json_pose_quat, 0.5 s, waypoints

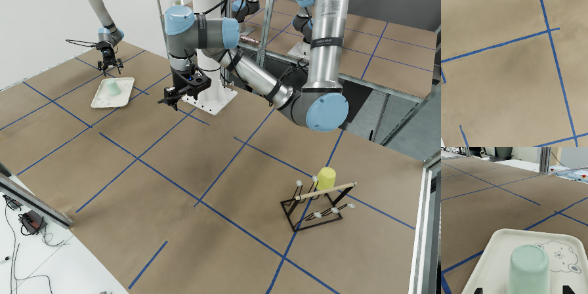R 259 -575 94, 55 67 -50, 77 -64 0, 88. L 448 242 364, -4 -13 -99, 96 -27 0, 88. Camera 895 699 889, -52 -35 -78, -56 83 0
{"right": {"position": [0.259, -0.575, 0.094], "rotation": [0.213, -0.785, -0.368, -0.450], "gripper": 0.088}, "left": {"position": [0.448, 0.242, 0.364], "rotation": [0.040, 0.796, 0.601, -0.056], "gripper": 0.088}}

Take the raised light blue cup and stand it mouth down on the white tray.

{"right": {"position": [0.250, -0.581, 0.120], "rotation": [0.231, -0.770, -0.398, -0.442]}, "left": {"position": [0.448, 0.241, 0.364], "rotation": [0.038, 0.795, 0.602, -0.055]}}
